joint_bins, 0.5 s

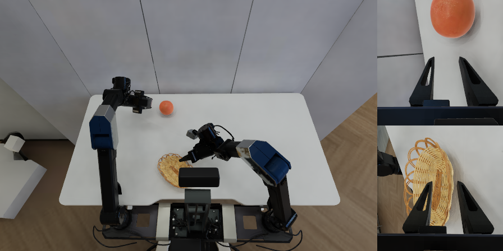R joints 45 118 -62 -8 40 22, 234 57 58, -8 81 -58, 60 -43 -67, 37. L joints 0 137 -119 42 -36 99, 519 236 82, 41 -57 -71, -81 13 -58, 38. Camera -118 13 925, 52 2 -86, 2 -100 -2

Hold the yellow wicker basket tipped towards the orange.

136 134 144 101 121 136 92 128 128 128 129 128 128 99
